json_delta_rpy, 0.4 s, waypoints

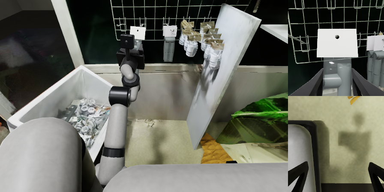R 189 -301 280, 14 -9 -99, 1 -100 9, 89. L 609 98 741, 96 -22 19, -22 -98 -3, 40. Base. Camera 64 64 1012, 70 1 -72, -1 -100 -2

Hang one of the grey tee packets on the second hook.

{"right": {"position": {"x": -0.2, "y": -0.1, "z": 0.0}, "rotation": {"roll": -0.5, "pitch": 0.4, "yaw": 0.0}}, "left": {"position": {"x": 0.5, "y": -3.7, "z": 13.7}, "rotation": {"roll": -1.3, "pitch": -2.0, "yaw": 0.0}, "grip": 0.00}}
